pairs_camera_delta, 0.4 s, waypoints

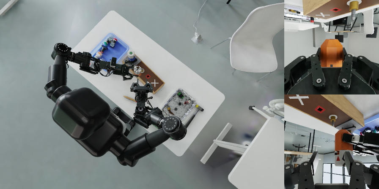R 0 -89 1106, 4 -70 72, -100 -4 1, 52. L -33 -152 1174, 97 12 23, 8 -98 18, 49. Camera 1316, 0 -18 -98

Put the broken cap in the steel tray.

R: position x=-35 y=-29 z=-24 rotation rx=+5.2 ry=+0.2 rz=+1.8 grip=+1 | L: position x=+0 y=+0 z=+0 grip=-44
